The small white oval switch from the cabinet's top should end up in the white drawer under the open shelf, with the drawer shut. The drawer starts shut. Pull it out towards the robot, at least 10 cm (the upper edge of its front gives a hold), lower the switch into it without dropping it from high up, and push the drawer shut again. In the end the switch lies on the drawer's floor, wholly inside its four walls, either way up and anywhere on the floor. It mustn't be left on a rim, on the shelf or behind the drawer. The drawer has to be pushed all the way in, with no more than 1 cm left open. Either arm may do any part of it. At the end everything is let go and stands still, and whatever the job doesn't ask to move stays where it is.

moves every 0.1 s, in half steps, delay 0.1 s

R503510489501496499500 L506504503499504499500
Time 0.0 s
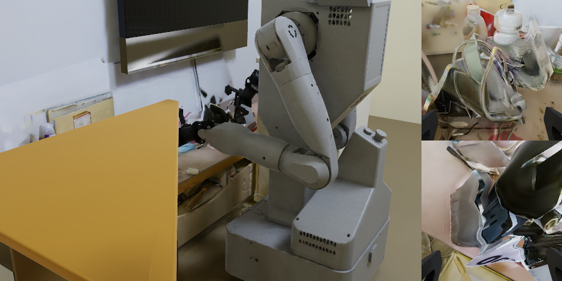C520 R529655783455581537507462592089e626653693 L457653683425535556559498580089e587645592

R512522478502492496500 L512510507497508497500
R518538458503486494491e526488448 L519518512493514496500
R523552443503482492491e542484439 L526522514489520494500
R522550441502486493495 L526522514490518495500
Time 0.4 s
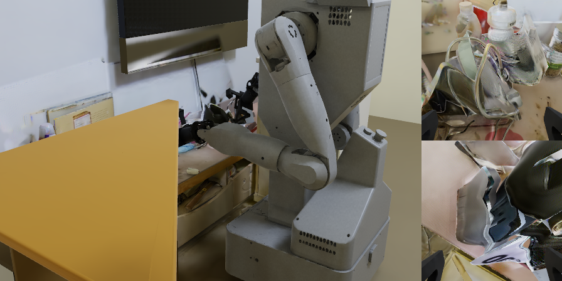C520 R530660777454581536499459591080e630652688 L459655685431538561566499575089e585645589

R523550443502484493493 L524522511490518495500
R526548446503482492493 L526526514490520493500
R527552441505480490500 L531528515489522491500
R521536461502488493500e558486500 L517518506493512496500
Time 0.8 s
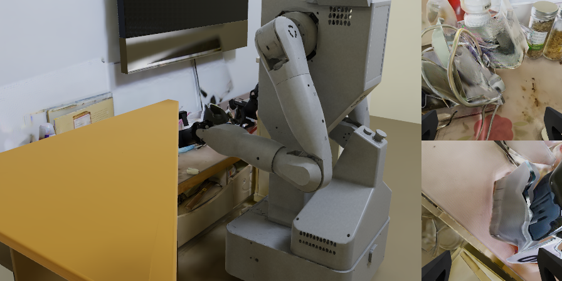C520 R533668768453582533488457590073e638649681 L463659687439544566574502567089e580644583

R521540464502488493493e558486509 L517516509492512497500
R520546462506482492493 L524522513490518495500
R523556454506480492500 L532526517490522493500
R516572447503478489495 L525526512489522494500
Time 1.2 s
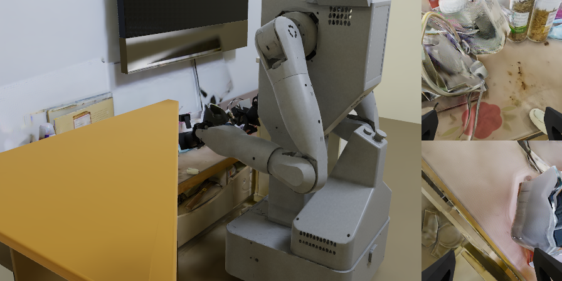C520 R534674760451582531477454586066e648646681 L469663690449550570582503558089e575643578

R508578456503478489495e542490518 L522526512489520494500
R504572469506478489500e533494529 L524526513489520494500
R502570479507476490495 L524526513489520494500
R496572479506476489495 L519528512489522494500
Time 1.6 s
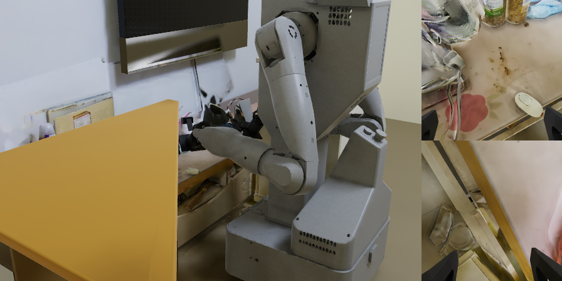C520 R534687751452584525462454580060e654644683 L473668692462558572589503545089e567643572

R494576479506476489500 L518530513487522495500
R496546487504486493500 L508520506493512498500
R497546491506486495500 L510520507494512497500
R493560484507480493500 L515528510492516494500
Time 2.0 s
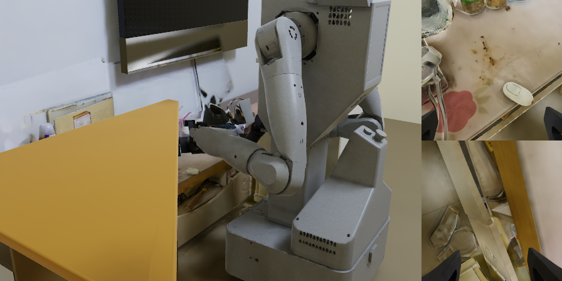C520 R532699747452585521449454573056e655645687 L476672694472563572594504533089e557642569

R494574479507476490500 L521534513489520494500
R500550489503486492500 L508520509493514498500e456494489
R502538496504488493492 L501516504494510500500e461494490
R499540493506486495492 L507518504494510497500
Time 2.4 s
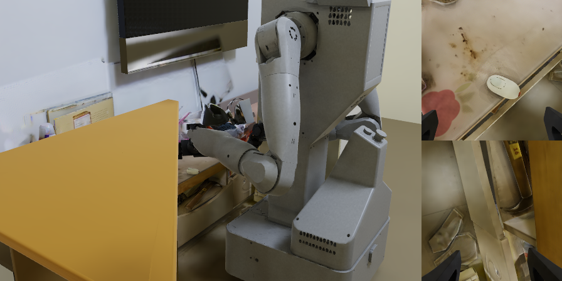C520 R530710743454587517439454564053e654646692 L479677696482568571598503522089e549641567

R496542493506486495500 L512520507495512494500
R503540492503490494500 L510516507496510496500
R503530494504492496500 L505514506496506498500
R503524497504492496500 L506510503497504497500
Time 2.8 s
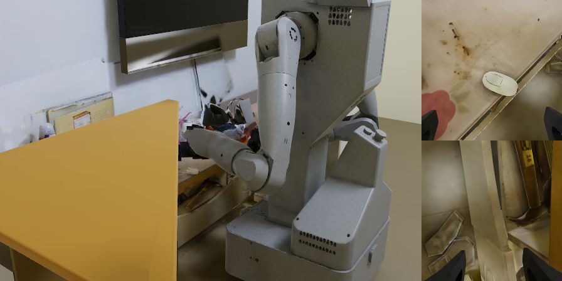C520 R529716741454587516433454559048e653647694 L480680697488570570599502516089e544640567

R503520497502494496500 L508510503497504497500
R503518500503494497500 L508510503497504497500
R503518500504494496500 L508508503497506497500
R506520497504494496500 L506508503497504497500
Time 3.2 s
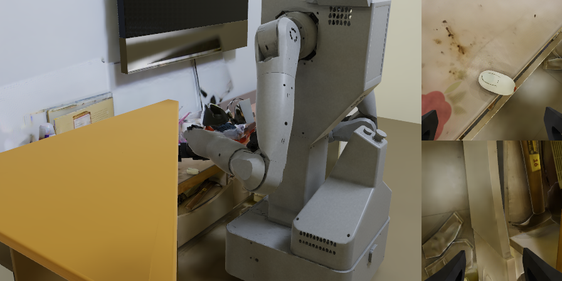C520 R528719740454588515431454556048e652647695 L481681698491571569599501512089e542640567

R506520497502494496500 L504508504497504497500
R506514500 L506506503
R508508503 L507504502
R507504502 L506504500
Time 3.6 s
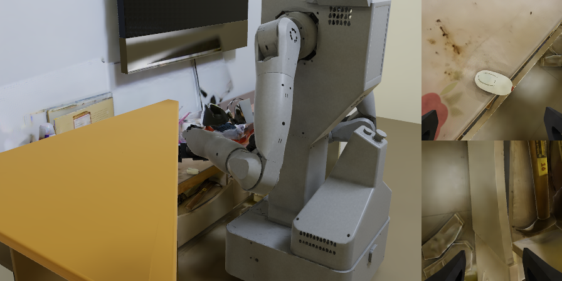C520 R527721739455588515429454553048e652648696 L481682698493572569600500510089e540640567

R508506500 L506504500
R508506500 L506504500
R508506500 L503504500
R507504502
R504504502
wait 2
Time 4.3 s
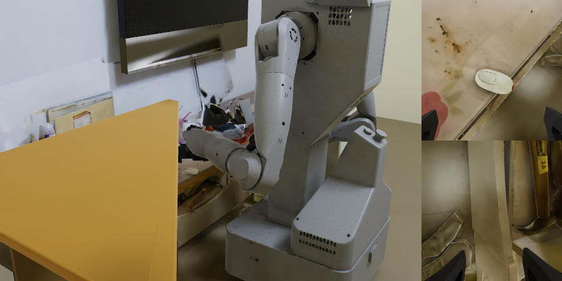C520 R528721740455588515428454553048e652648697 L481683698493573568599500510089e540640567

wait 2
R496508504 L501506507499504501500
R493518510 L500514511499508501500
R484540518 L495526527496520501495
R471552527 L485536533494526503495
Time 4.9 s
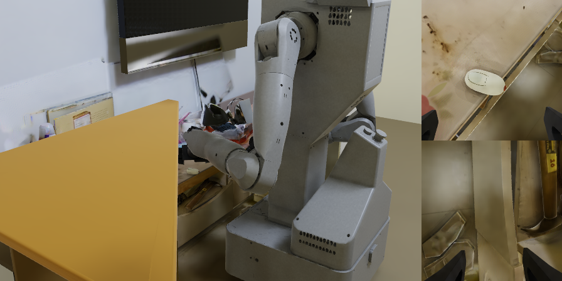C520 R528725741456589515427455552048e651648698 L484686700498574567600498505088e537640568

R465560530 L472536537497522506495
R462558527 L475532537498516504500
R473534518 L487518524499510501500
R478528512499500501500 L494516520
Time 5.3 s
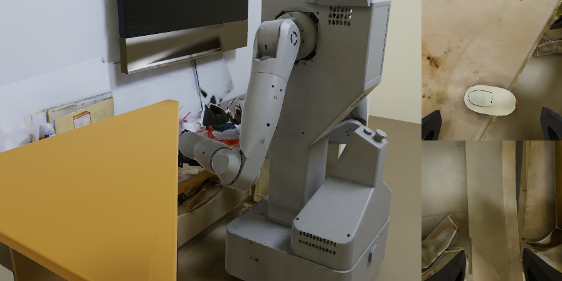C520 R523736746456589515427455551048e643651701 L481693706506576565600500491083e526641574

R476530509 L501522521
R479540504 L501528521
R476532503 L503522524
R474522502 L499514520501500501472
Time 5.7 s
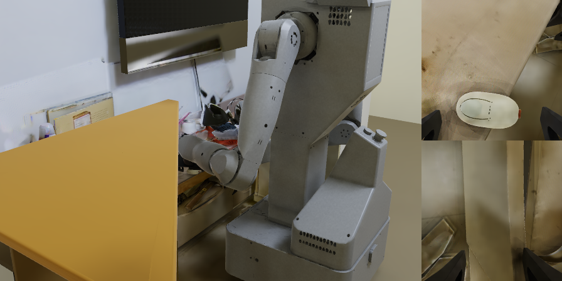C520 R521743749457589516427455551048e637652703 L482699708509577563599498489083e525642577

R479520501 L494508517503500503472
R487520498499500501485 L491502511503500503460
R487512495499500501485 L494502505501498501460
R495506491497500500475 L494500503500498503460
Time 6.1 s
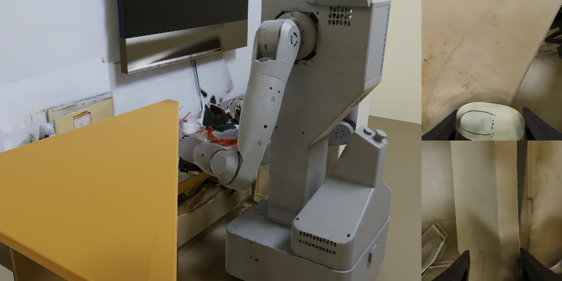C520 R517746751455588517428453551037e633653704 L482701711509576564599499488052e526643579

R505508485496500498483 L497500503500500503460
R509506483497502500488 L496498501501500501460
R513506479497502500488 L496498501
R525506471497500500488 L497492500
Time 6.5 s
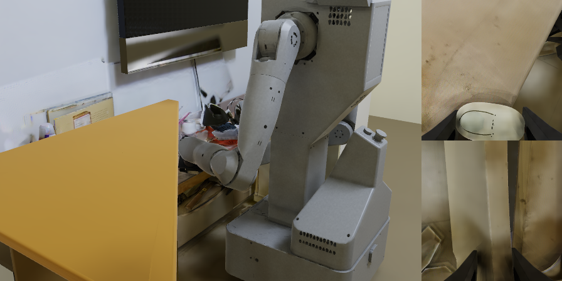C520 R516746751455587517428453550028e633653704 L482701711508576564599499489052e526643580

R532506467 L499482501
R551508455 L500466500
R563506444 L501450499
R554508452 L500462497
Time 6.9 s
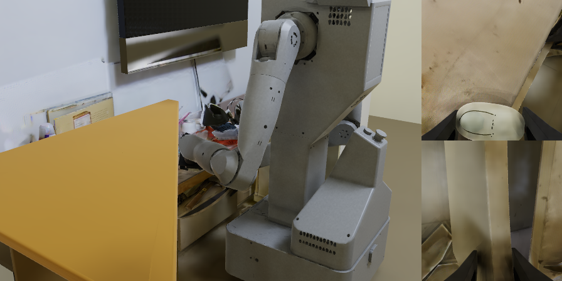C520 R522746747454587516428453550028e638652701 L482697712507576565599500489052e526643580

R555510451 L500476497
R555508451 L503482497
R557508449 L503480497
R555508451 L506486500
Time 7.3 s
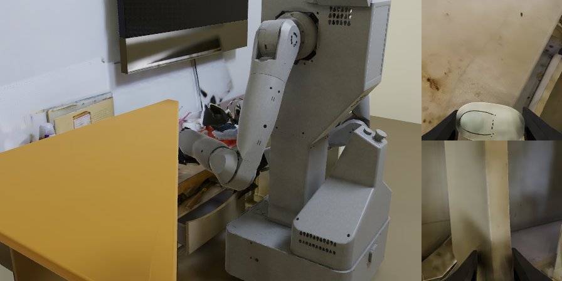C520 R531746740454587516428453550028e646650697 L481691712506575565599501489052e525642579

R544508459 L503494500
R538508464
R534508469
R529508473
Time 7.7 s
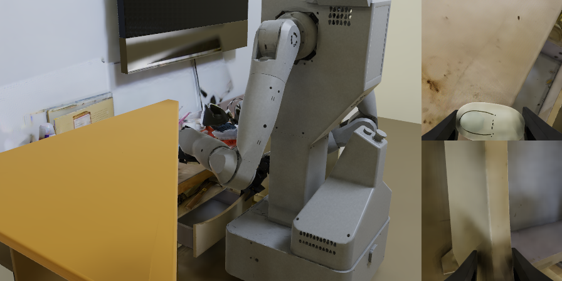C520 R538746735454587516428453550028e653647694 L482690712507575565599501489052e524642578

R523508475
R522508477
R522508477
R522508477
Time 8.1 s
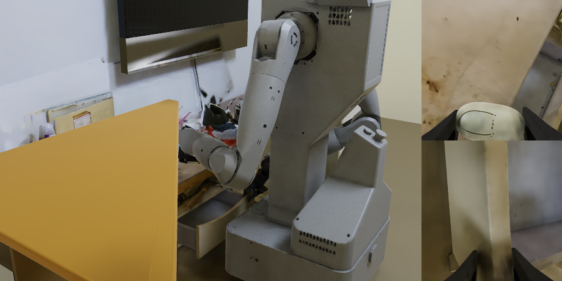C520 R541746733454587516428453550028e656646692 L482690712507575566599500489052e524642578

R522508477
R519508479
R515508483
R510508485
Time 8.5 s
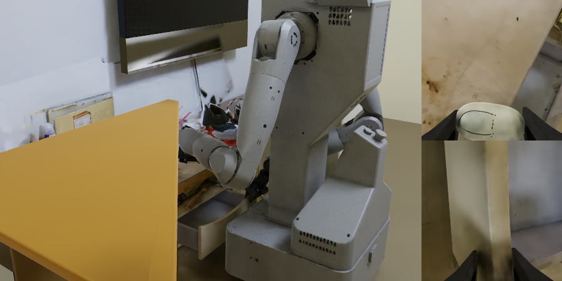C520 R543746732454587516428453550028e657645691 L482690712507575566599500489052e525642578

R509508486
R509508486
R509508486
R509508486
R509508486
R509508486
R509508486 L505504490497494500490
R507508488 L510506482497490500490
R509508486 L527514464499478499490
R509508486 L543524446497470497490
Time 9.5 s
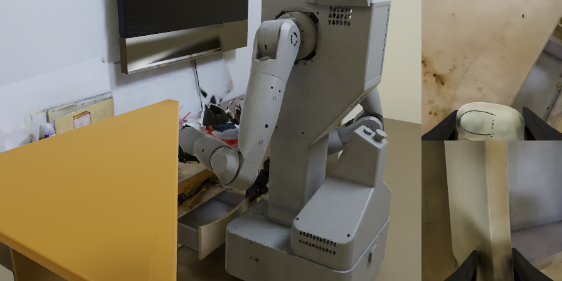C520 R543746732454587516428453550028e657645691 L480689709503576565600502494052e528642576

R509508486 L560532435496466496490
R509508486 L567532434495464494490e635500466
R509508486 L553522451497472494490e607498479
R509508486 L544536456497470494490e611498492
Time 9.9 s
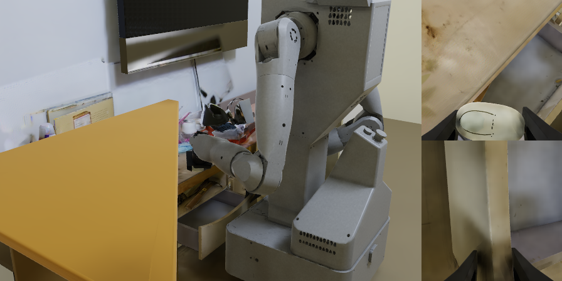C520 R543746732454587516428453550028e657645691 L488694699490578562599501514052e545642571

R509508486 L540550457496466496490
R507508488 L532536476497478497490
R509508486 L524546491499482496490
R509508486 L507566493499480499490
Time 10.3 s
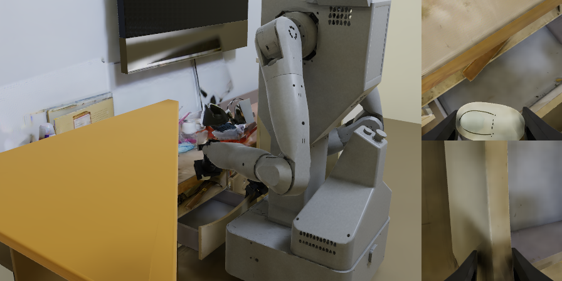C520 R543746732454587516428453550028e657645691 L496702692482579558594497533052e565643572

R509508486 L497574491497476500490
R509508486 L508574500497478497490
R509508486 L510574505499478499490
R509508486 L506578503499478499490
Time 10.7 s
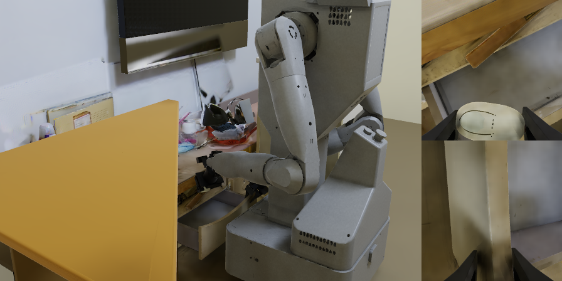C520 R543746732454587516428453550028e657645691 L493714691473580553588499547052e572644578

R509508486 L504552502499486499490
R509508486 L503550500499484499490
R509508486 L500560503499480501490
R509508486 L502580496496476498490
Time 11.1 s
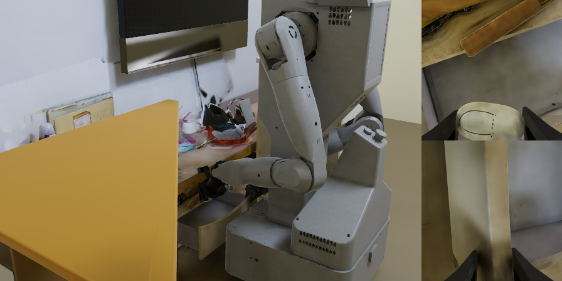C520 R543746732454587516428453550028e657645691 L494726690467581548582500557052e579646586

R509508486 L510552505500486497490
R509508486 L504546516501488499490
R507508488 L491556514500484500490
R509508486 L491570508497484500490
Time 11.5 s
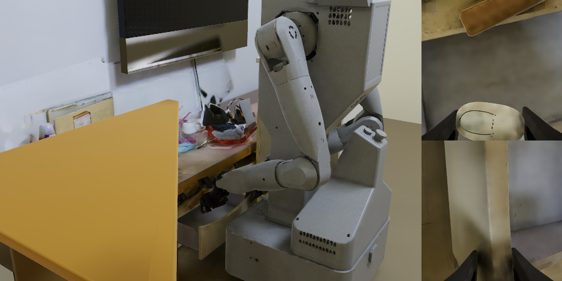C520 R543746732454587516428453550028e657645691 L495738690463582543575499566052e583647595

R509508486 L485566517500490500490
R509508486 L481562529500494500490
R509508486 L481542526
R509508486 L478532526e461512526
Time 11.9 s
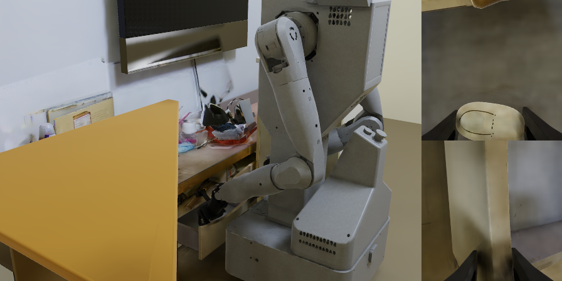C520 R543746732454587516428453550028e657645691 L492752691461583539571500571052e580650604

R509508486 L475536526e455514523
R509508486 L481542521
R509508486 L477530516
R509508486 L480522514
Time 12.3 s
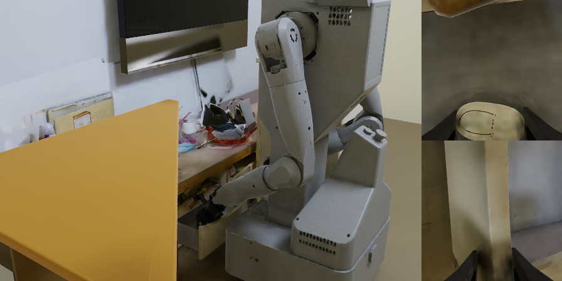C520 R543746732454587516428453550028e657645691 L489759697460583539570500571052e573652610

R509508486 L487518515
R509508486 L493514510
R509508486 L496510507e480502499
R509508486 L498504504501500501524e485502492
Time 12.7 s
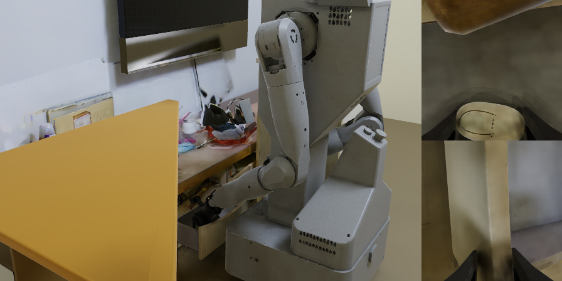C520 R543746732454587516428453550028e657645691 L486762697460583539570500572052e570653612

R509508486 L498500504501500501524
R509508486 L496496496499500501521
R509508486 L500492492
R509508486 L512476486
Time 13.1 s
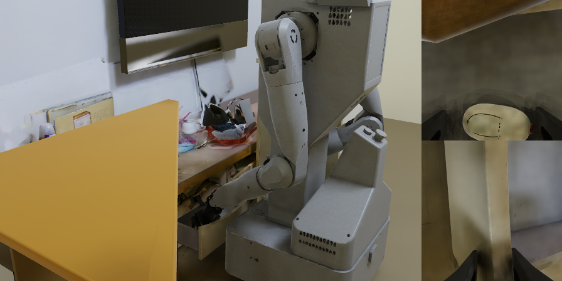C520 R543746732454587516428453550028e657645691 L486761699460582541570499571073e569653611

R509508486 L520462481
R509508486 L535450467
R509508486 L544442456
R509508486 L538424456
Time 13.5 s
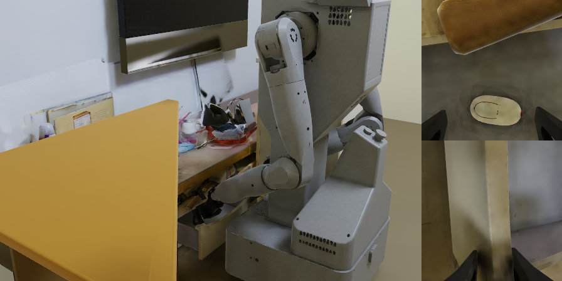C520 R543746732454587516428453550028e657645691 L490750696459582541570499571073e575651604

R509508486 L532414459
R509508486 L521406467
R509508486 L512404472
R509508486 L506428480
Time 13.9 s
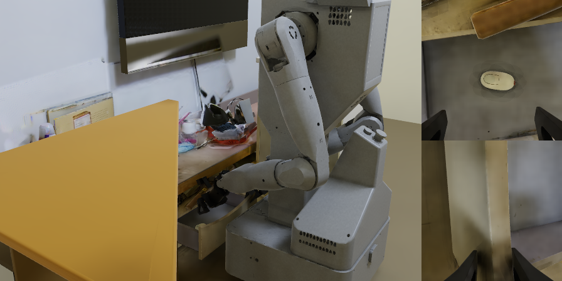C520 R543746732454587516428453550028e657645691 L495731689460582541570499571073e584647593

R509508486 L505452485
R509508486 L505482490
R509508486 L503494494
R509508486
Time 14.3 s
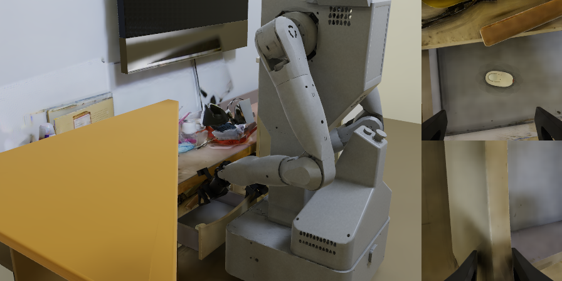C520 R543746732454587516428453550028e657645691 L495725688459582541570499571073e586645590

R509508486 L500502497
R509508486
R509508486
R509508486
R509508486
R499508493
R487508501
R465508519
R447508534
R451508530
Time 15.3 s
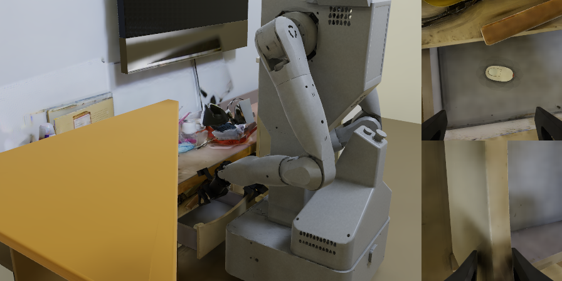C520 R538746735454587516428453550028e654647694 L495725688459582540570500571073e586645590

R450508528
R447506531
R451506527
R447508531
